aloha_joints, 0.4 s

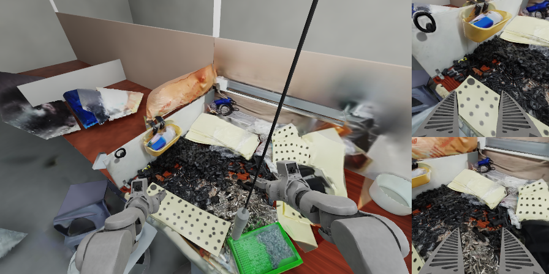R joints -82 -9 3 -147 4 -65 7, 466 -213 253, 76 12 -64, 17 -99 1, 85. L joints 84 -6 -1 -134 1 55 5, 446 254 159, 71 9 -70, 13 -99 1, 91. Base. Camera 61 27 826, 75 -1 -66, 0 -100 1
[1.459, -0.103, -0.021, -2.343, 0.011, 0.956, 0.080, 0.76, -1.426, -0.156, 0.052, -2.573, 0.070, -1.134, 0.129, 0.71, 0.000, 0.000, 0.000]

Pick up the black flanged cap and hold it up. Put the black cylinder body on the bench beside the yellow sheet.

[1.287, -0.151, -0.004, -2.129, -0.009, 0.941, 0.188, 0.64, -1.119, -0.221, -0.057, -2.260, 0.070, -1.253, 0.157, 0.55, 0.000, 0.000, 0.000]
